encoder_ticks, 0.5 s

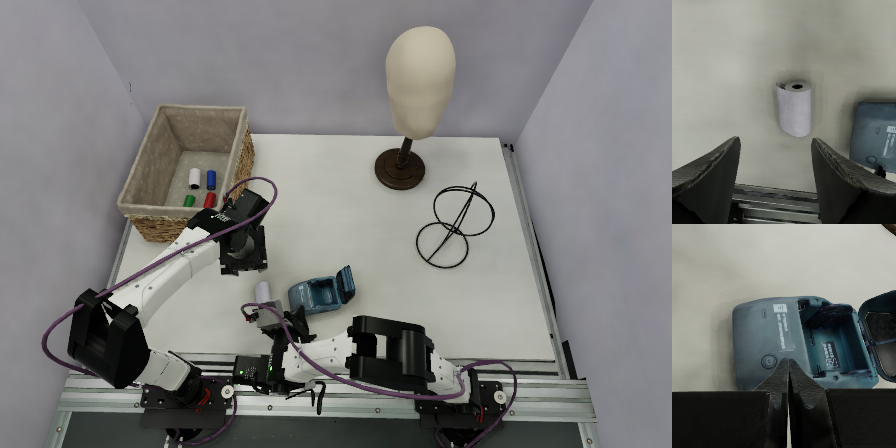R joints 86 124 76 -35 79 56, 183 61 57, 98 -3 -20, 6 -90 44, 0. L joints -28 85 68 -57 -12 -35, 259 184 116, 32 7 -94, 16 -99 -2, 51. Camera -134 -28 991, 51 1 -86, 2 -100 0
3029,3461,2913,1650,2948,2685,0,1727,3017,2818,1396,1915,1648,51

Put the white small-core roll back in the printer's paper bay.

3022,3478,2904,1655,2879,2687,0,1680,3030,2794,1409,1903,1558,51
